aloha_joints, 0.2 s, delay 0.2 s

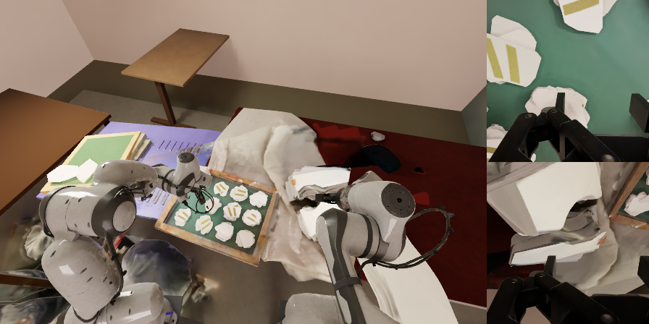R joints -4 -64 -8 -161 -2 126 -8, 348 -364 401, 49 2 -87, 2 100 3, 89. L joints 14 18 -25 -132 15 148 33, 519 195 73, 2 0 -100, 84 54 2, 73. Camera -48 -64 1094, 62 3 -78, 3 -100 -1
[0.239, 0.321, -0.431, -2.297, 0.268, 2.588, 0.573, 0.82, -0.066, -1.115, -0.136, -2.803, -0.038, 2.204, -0.140, 1.00]

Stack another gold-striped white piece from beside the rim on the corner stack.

[0.151, 0.496, -0.417, -2.051, 0.315, 2.480, 0.539, 0.82, -0.066, -1.115, -0.136, -2.803, -0.038, 2.204, -0.140, 1.00]
